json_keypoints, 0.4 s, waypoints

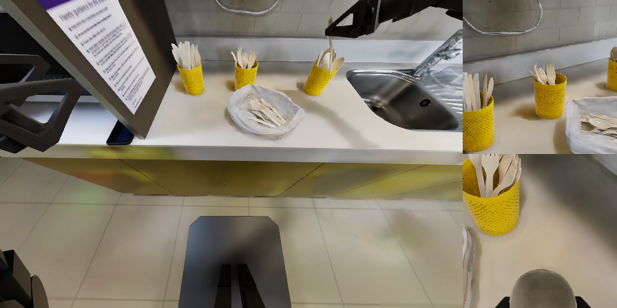R 692 -251 235, 55 63 -55, 77 -64 5, 30. L 395 266 266, 82 -57 4, -57 -82 0, 99. Base. Camera 218 26 363, 51 -1 -86, 0 -100 1
{"right": {"points": [625.7, -326.1, 300.7, 672.8, -234.7, 233.9, 711.2, -266.5, 236.2]}, "left": {"points": [296.5, 334.6, 262.0, 361.3, 217.5, 266.4, 428.9, 315.1, 266.3]}, "base": [0.0, 0.0, 0.000]}

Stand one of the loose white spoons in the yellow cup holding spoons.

{"right": {"points": [653.8, -427.0, 281.3, 718.6, -327.3, 254.5, 750.2, -357.2, 254.9]}, "left": {"points": [296.6, 334.7, 262.1, 361.4, 217.6, 266.5, 429.0, 315.2, 266.4]}}
